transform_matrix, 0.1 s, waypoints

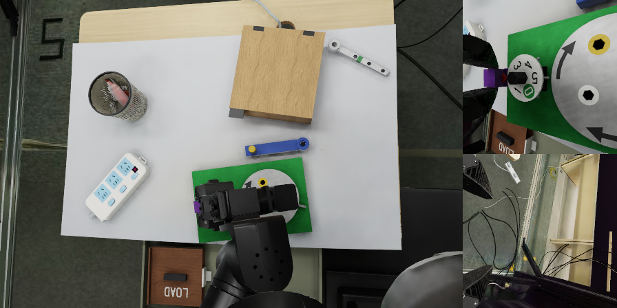R 486 -335 195, 79 22 -57, 27 -96 0, 92. L 114 419 70, -7 47 -88, -99 -14 0, 26. Camera 147 216 865, 10 17 -98, 3 -99 -17
right matrix: 0.549 0.271 0.791 0.486 0.153 -0.963 0.224 -0.335 0.822 -0.002 -0.570 0.195; gripper: 0.092
left matrix: 0.124 -0.990 -0.066 0.114 -0.872 -0.140 0.470 0.419 -0.474 -0.001 -0.880 0.070; gripper: 0.026

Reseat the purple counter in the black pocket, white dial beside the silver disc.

left matrix: 0.117 -0.991 -0.062 0.114 -0.872 -0.132 0.471 0.417 -0.475 -0.001 -0.880 0.061; gripper: 0.011
